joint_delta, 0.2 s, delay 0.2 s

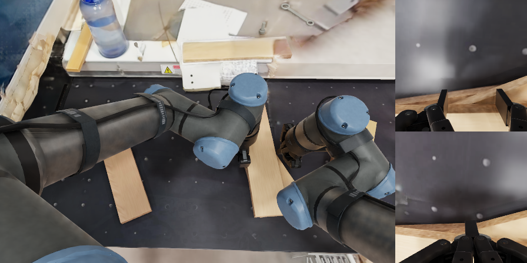R joints -61 -86 -143 -28 89 113, 402 -227 58, 20 9 -97, -97 -9 -21, 0. L joints -120 -108 -112 -48 87 -126, 394 -104 53, 0 -7 -100, 100 8 0, 57. Camera 73 1 752, 49 3 -87, 4 -100 -2

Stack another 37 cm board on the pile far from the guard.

R514496502501496514499 L493492511496500493501
